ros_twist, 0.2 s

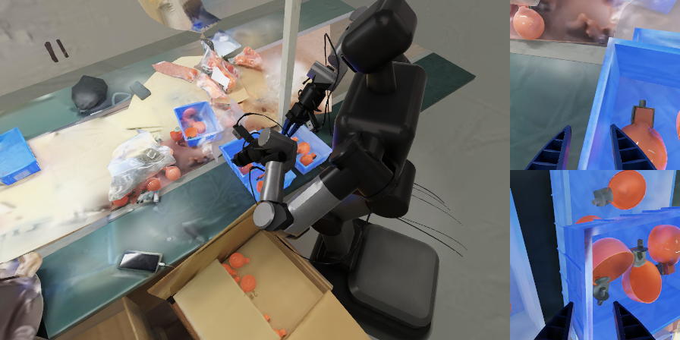R 291 -113 188, 29 45 -84, 47 70 54, 31. L 426 92 194, 66 -11 -74, -31 -94 -13, 31. Camera 49 744 1148, 24 -54 -81, -91 -41 0

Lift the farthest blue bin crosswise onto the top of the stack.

right_twist: {linear: {x: 0.000, y: -0.003, z: 0.003}, angular: {x: 0.00, y: 0.00, z: 0.00}}
right_gripper: {position: 0.032}
left_twist: {linear: {x: -0.001, y: 0.001, z: 0.002}, angular: {x: 0.00, y: 0.00, z: 0.00}}
left_gripper: {position: 0.032}
